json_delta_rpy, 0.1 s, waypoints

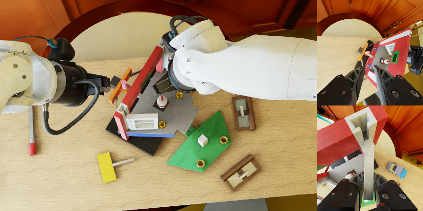R 416 -71 213, 23 9 -97, 40 -92 1, 10. L 399 97 259, 17 -49 -86, -17 -87 46, 20. Camera 110 14 1064, 29 -4 -96, -12 -99 0

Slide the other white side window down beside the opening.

{"right": {"position": {"x": -1.7, "y": 0.1, "z": -10.7}, "rotation": {"roll": -0.1, "pitch": 0.0, "yaw": 0.1}, "grip": 0.00}, "left": {"position": {"x": 0.1, "y": 0.1, "z": 0.1}, "rotation": {"roll": 0.0, "pitch": -0.1, "yaw": 0.1}}}
